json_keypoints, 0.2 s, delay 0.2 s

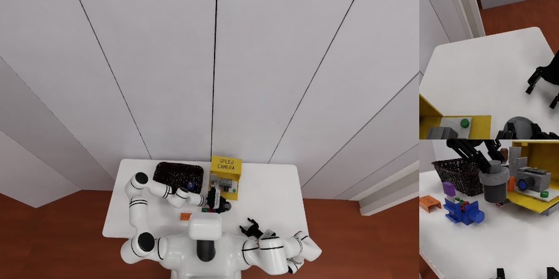R 196 -222 28, 64 60 -47, 69 -72 1, 60. L 263 -99 150, 9 -69 -71, -98 6 -19, 27. Camera -96 -8 1435, 52 1 -85, 4 -100 1
{"right": {"points": [119.2, -294.8, 84.6, 168.5, -193.3, 27.5, 223.5, -251.2, 27.9]}, "left": {"points": [251.4, -15.5, 235.8, 239.9, -97.4, 145.8, 285.6, -100.2, 154.6]}}

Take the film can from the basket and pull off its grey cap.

{"right": {"points": [119.4, -295.1, 84.8, 168.2, -193.1, 27.6, 224.0, -251.7, 28.1]}, "left": {"points": [242.6, -48.6, 166.6, 237.6, -133.8, 81.6, 257.6, -132.5, 81.5]}}
